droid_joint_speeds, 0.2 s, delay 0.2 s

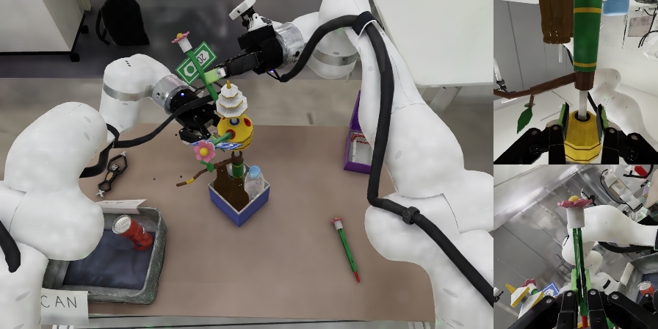R joints 24 39 -10 -62 99 68 -53, 542 54 435, -57 81 12, 54 48 -68, 9. L joints -17 40 8 -74 -80 56 -58, 497 27 284, -71 -70 1, 70 -71 1, 39. Camera 28 -5 952, 51 -2 -86, -2 -100 0

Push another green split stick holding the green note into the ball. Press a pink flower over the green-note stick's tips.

[0.01, -0.04, -0.01, -0.08, -0.02, -0.01, -0.05, 1.00, -0.05, -0.06, -0.01, -0.09, 0.00, 0.05, 0.03, 0.57]
